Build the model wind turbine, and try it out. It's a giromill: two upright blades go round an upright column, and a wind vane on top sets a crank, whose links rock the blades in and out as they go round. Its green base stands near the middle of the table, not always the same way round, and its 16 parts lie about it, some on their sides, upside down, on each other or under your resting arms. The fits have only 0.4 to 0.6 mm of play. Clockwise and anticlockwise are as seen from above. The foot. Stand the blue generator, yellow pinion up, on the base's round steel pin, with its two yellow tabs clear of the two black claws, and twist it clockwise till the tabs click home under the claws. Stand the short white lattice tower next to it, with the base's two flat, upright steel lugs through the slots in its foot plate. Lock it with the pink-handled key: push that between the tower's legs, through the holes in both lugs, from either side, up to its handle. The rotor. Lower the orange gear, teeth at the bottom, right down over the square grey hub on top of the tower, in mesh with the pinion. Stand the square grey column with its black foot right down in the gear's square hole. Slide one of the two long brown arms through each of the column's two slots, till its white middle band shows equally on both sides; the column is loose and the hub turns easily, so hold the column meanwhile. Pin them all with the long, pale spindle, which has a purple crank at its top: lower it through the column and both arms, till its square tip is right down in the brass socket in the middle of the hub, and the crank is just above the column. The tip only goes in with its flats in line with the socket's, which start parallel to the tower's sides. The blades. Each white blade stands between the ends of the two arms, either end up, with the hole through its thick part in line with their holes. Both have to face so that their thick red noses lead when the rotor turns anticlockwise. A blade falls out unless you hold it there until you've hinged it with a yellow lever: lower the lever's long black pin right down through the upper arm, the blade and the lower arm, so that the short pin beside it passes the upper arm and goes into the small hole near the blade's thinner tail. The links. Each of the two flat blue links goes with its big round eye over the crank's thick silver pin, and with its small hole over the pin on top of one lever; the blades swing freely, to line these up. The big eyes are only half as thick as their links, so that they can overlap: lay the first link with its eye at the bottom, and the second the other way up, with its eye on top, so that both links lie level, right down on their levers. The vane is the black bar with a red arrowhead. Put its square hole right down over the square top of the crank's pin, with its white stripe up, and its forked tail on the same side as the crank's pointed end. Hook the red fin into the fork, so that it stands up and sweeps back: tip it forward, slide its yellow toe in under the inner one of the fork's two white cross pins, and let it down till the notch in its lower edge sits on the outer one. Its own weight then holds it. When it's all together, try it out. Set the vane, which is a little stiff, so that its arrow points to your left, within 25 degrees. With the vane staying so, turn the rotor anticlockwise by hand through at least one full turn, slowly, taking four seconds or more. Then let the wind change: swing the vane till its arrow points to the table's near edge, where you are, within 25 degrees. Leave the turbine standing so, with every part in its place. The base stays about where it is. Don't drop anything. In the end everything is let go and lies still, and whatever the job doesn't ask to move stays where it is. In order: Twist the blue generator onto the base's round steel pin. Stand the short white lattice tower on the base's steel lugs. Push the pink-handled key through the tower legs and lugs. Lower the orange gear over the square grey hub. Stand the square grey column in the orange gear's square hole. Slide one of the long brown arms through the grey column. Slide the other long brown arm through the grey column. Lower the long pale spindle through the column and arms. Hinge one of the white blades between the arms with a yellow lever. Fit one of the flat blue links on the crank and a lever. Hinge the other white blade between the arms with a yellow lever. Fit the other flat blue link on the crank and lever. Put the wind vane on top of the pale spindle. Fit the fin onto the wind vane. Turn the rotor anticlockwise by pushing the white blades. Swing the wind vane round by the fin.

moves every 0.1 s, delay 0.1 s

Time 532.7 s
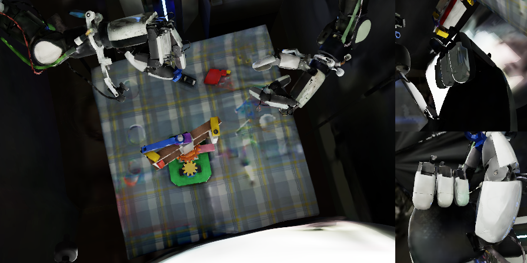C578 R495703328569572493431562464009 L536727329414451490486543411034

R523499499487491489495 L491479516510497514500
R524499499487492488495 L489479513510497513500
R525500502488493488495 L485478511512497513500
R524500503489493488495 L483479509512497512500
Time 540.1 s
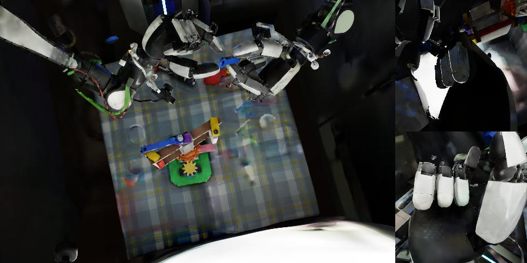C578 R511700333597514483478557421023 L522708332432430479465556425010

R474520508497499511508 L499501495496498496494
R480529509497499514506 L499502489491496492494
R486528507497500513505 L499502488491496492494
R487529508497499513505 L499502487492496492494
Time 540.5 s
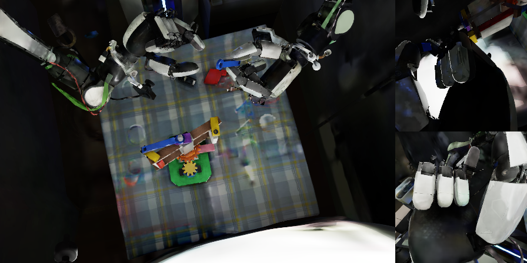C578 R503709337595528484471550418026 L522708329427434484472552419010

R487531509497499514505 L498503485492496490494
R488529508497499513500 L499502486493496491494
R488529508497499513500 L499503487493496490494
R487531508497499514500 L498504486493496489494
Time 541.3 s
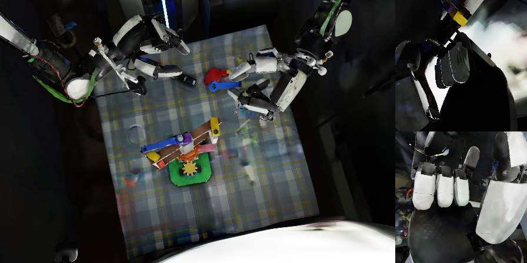C578 R494732343580558484460530414027 L521711319411457484496540409010

R488528508497499513500 L492505491498496489494
R487531509496499514500 L490505491499495487494
R488529509497499513500 L489504493499496488494
R488528509497499513500 L488503493498496489494
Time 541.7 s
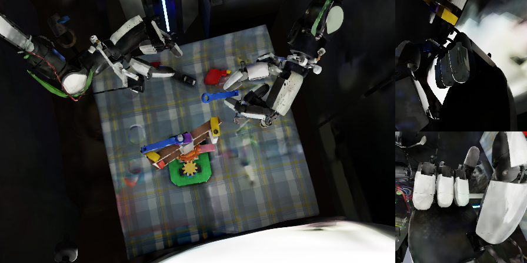C578 R490744347568571482457519412027 L518713315407471479509538408010

R488531510497499514500 L487503492497495487494
R489528509497499513500 L487502493497496488494
R490526508497499512500 L486502491494498484494
R490525508497499511500 L486500487493498484494
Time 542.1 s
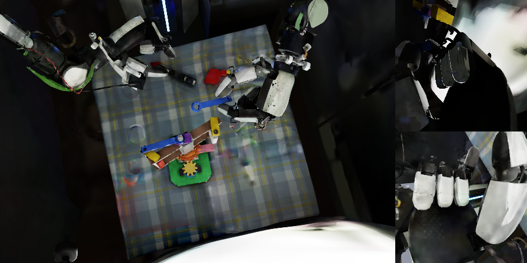C578 R486754350556580481456510411027 L515713312404485475519532407010

R493517506498499507500 L489498491495499490494
R495512505498499505500 L490499490495501489494
R496513504499499506500 L493499486493501485494
R497509503499499504500 L493498489495501491494
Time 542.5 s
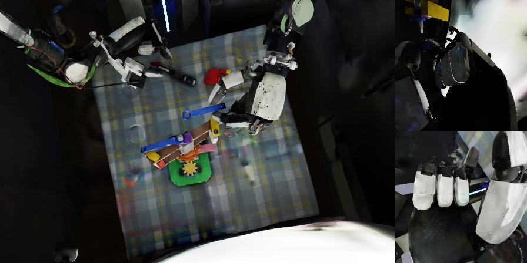C578 R483761352547586479456502410027 L511713307403503475525518405010

R499503502 L494499490496502491494
L497500488496502488494
L496498487496501490494
L495498492498501495494
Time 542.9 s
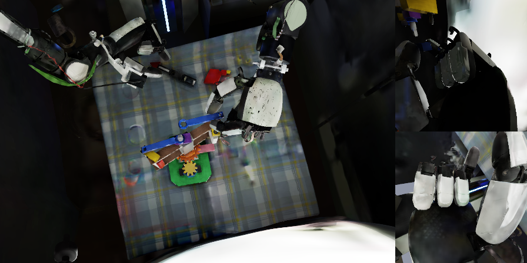C578 R482762352546586478456500410027 L510713303404515477525510404010

L497500494498501495494
L499499493498501494494
L500499492497501493494
L498498492497501494494
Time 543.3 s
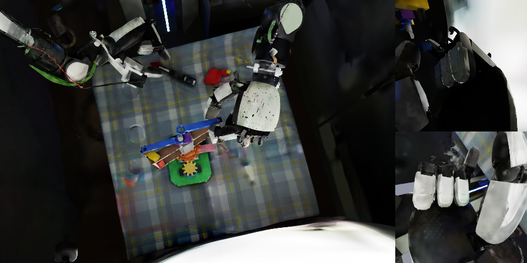C578 R482762352546586478456500410027 L510713300405522478524504403010

L498500492497502493494
L498500494499501496494
L499499497
hold
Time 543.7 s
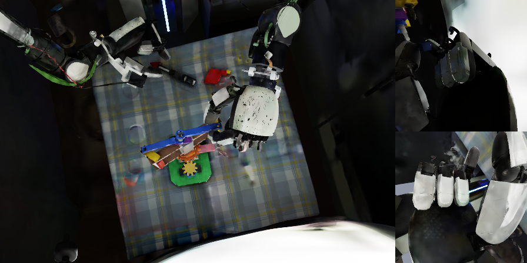C578 R482762352546586478456500410027 L509713298406528478522500403010

hold
hold
hold
L498501500501500499494
L497502501503500499494
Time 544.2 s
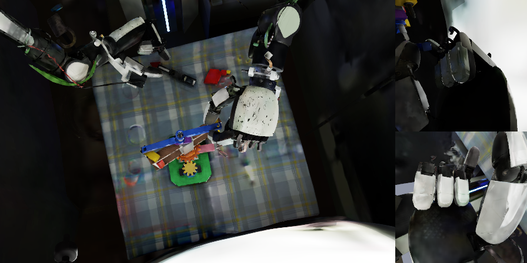C578 R482762352546586478456500410027 L509713298407529478523500403010

L497503501504500500494
L497502500504500501494
L498503500
L499503500
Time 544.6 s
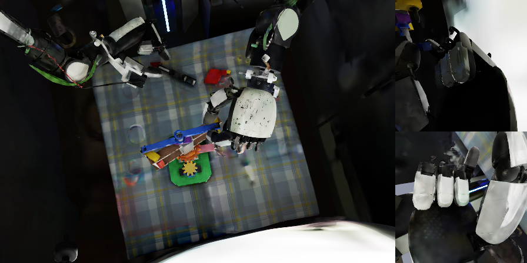C578 R482762352546586478456500410027 L509714298407530480523504403010

L499504500
L500504500
L500504500
L500503500
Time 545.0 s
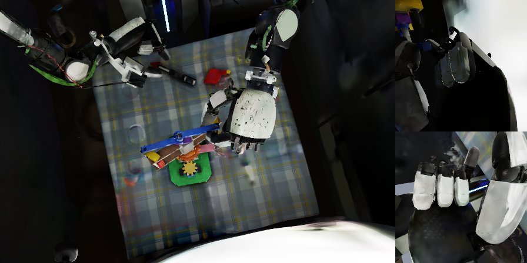C578 R482762352546586478456500410027 L508714298407529479523505403010

hold
hold
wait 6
L500501501
L500502501
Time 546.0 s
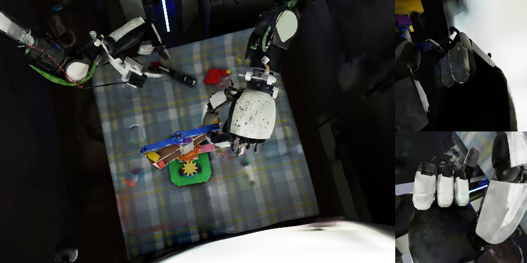C578 R482762352546586478456500410027 L508715298407530479523505403010

L500503500
L501504500
L500504501
L500504501
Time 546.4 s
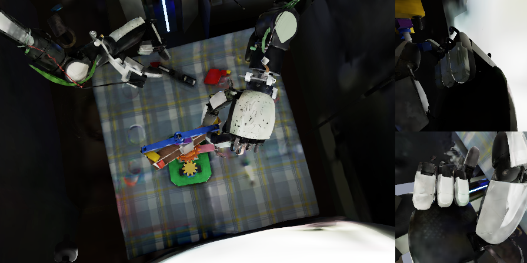C578 R482762352546586478456500410027 L508716298407529479523505403010

L501503500
L501504500
L500504500500500501494
L500504501
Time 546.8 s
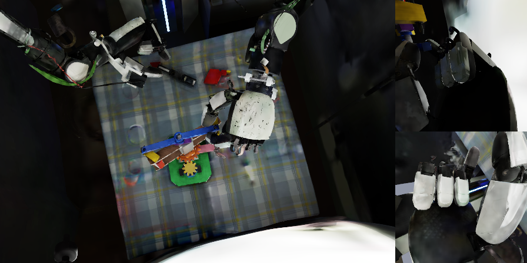C578 R482762352546586478456500410027 L508718298406529480523505403010

L501503501
L501503500
L500502500
hold
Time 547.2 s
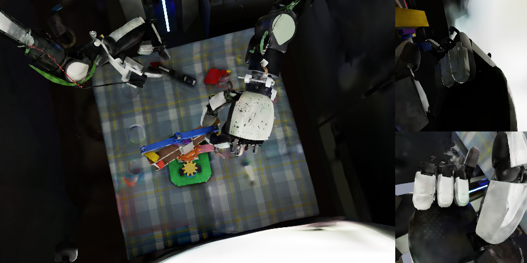C578 R482762352546586478456500410027 L508719298406529480523505403010

hold
hold
L501501500
L501502500
L501503500
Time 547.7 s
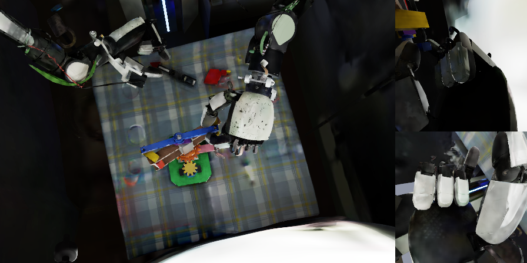C578 R482762352546586478456500410027 L508719298406529480523505403010

L500503500
L500503500
L501503500
L501504500
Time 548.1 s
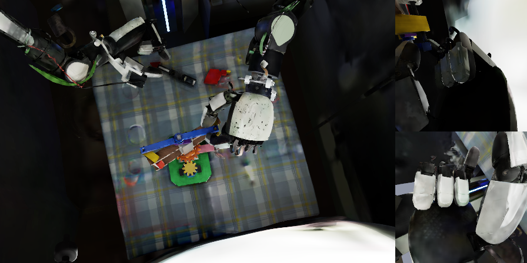C578 R482762352546586478456500410027 L508720298406529480523505403010

L501504500500500501494
L501503500
hold
hold
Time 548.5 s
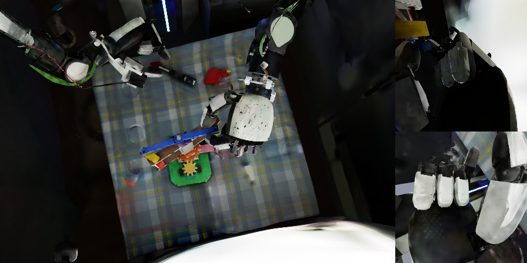C578 R482762352546586478456500410027 L508721298406528480523505403010

hold
L500501500
L500503500
L500503500
L500504500
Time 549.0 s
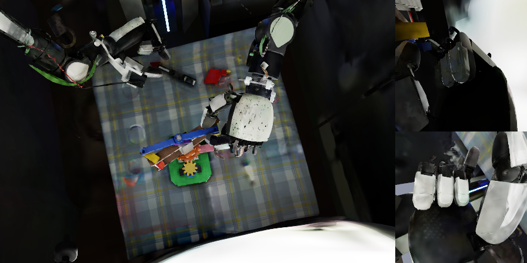C578 R482762352546586478456500410027 L508721298406528480522505403010

L500503500
L500504500
L500502500
hold
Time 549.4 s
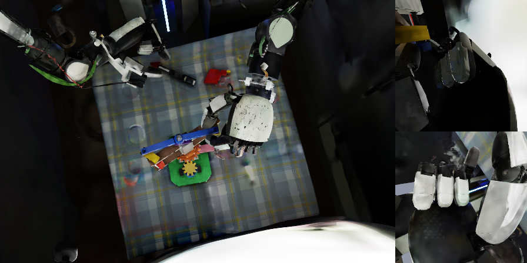C578 R482762352546586478456500410027 L508722298406527480523505403010

hold
hold
L500501500500500500516
L500501500500500500516
L500501500500500499512
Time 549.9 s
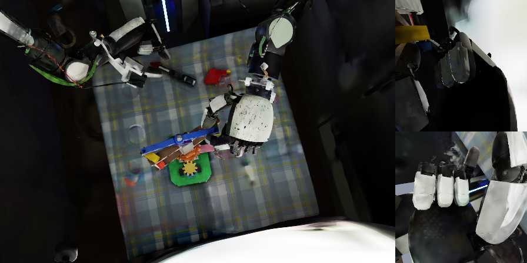C578 R482762352546586478456500410027 L508723298406528480523505403012

L500500500500500500507
L500499500500500500506
L500499500500500500505
hold
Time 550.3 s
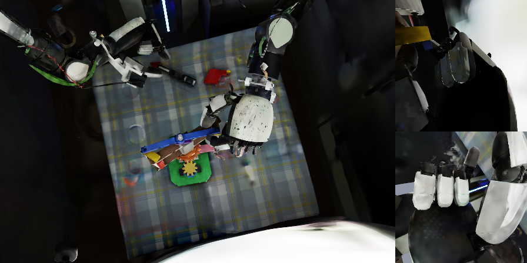C578 R482762352546586478456500410027 L508723298406528480522505403015

L500499500500500500512
L500498500500500500512
L507492501500500500510
L514486503500500500507
L522486504504499503506
